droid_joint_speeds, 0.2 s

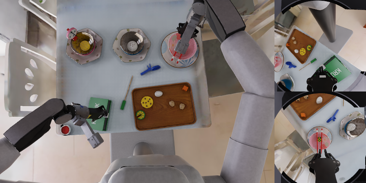R joints 101 17 -130 -41 24 -44 72, 568 -206 177, 0 1 -100, 50 86 1, 15. L joints -90 80 123 -122 11 -20 -42, 249 171 83, -2 -48 -88, -55 74 -39, 0. Camera 201 25 1012, 15 -1 -99, -6 -100 0

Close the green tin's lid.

[0.00, 0.00, 0.00, 0.00, 0.00, 0.00, 0.00, 0.78, 0.20, -0.40, 0.07, 0.30, -0.11, 0.01, 0.19, 1.00]
